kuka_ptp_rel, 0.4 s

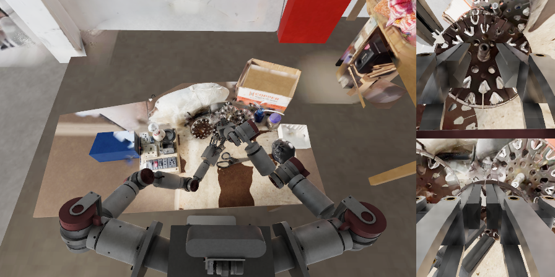R joints 161 -105 -105 -51 -6 85 21, 573 -43 142, 63 9 -77, 25 -96 10, 5. L joints 32 99 39 -48 24 63 -95, 532 -54 80, 88 -46 -15, -42 -56 -71, 29. Camera -2 38 1191, 42 0 -91, 0 -100 1

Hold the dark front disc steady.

R: PTP_REL {A1 0.02, A2 0.07, A3 0.23, A4 0.31, A5 0.10, A6 -0.45, A7 0.73}
R: GRIP(0.7)
L: PTP_REL {A1 -0.02, A2 0.57, A3 0.43, A4 1.74, A5 -0.22, A6 -1.11, A7 -0.56}
L: GRIP(23.3)
